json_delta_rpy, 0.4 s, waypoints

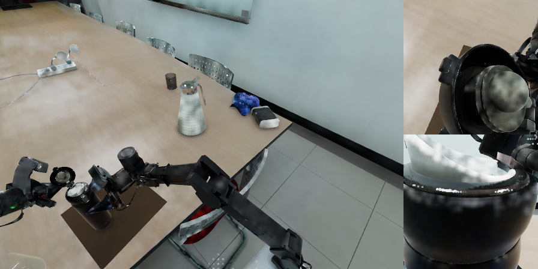R 487 109 133, -10 99 -4, 100 10 -1, 66. L 554 146 192, 40 -69 -60, -86 -51 1, 0. Camera 43 -5 696, 57 -45 -69, -62 -78 0

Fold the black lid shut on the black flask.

{"right": {"position": {"x": -2.0, "y": 1.1, "z": -1.3}, "rotation": {"roll": -0.3, "pitch": 0.6, "yaw": 0.5}, "grip": 0.29}, "left": {"position": {"x": -27.4, "y": -14.4, "z": 55.9}, "rotation": {"roll": -0.9, "pitch": 0.3, "yaw": -0.3}}}
